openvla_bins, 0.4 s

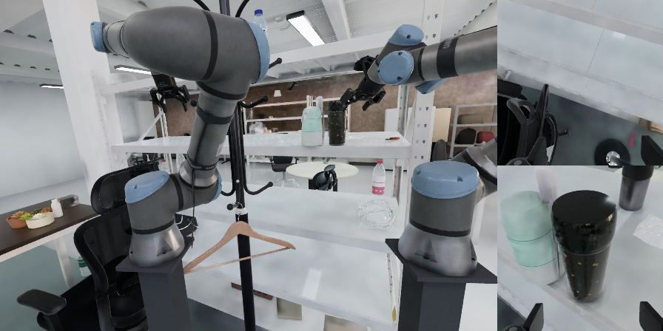R 414 -222 909, -9 45 89, 99 -6 13, 88. L -304 -226 961, 12 75 65, 99 -5 -13, 87. Camera 588, -7 -97 -21

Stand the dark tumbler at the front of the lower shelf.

130 135 137 145 115 127 255 128 128 128 128 128 128 254
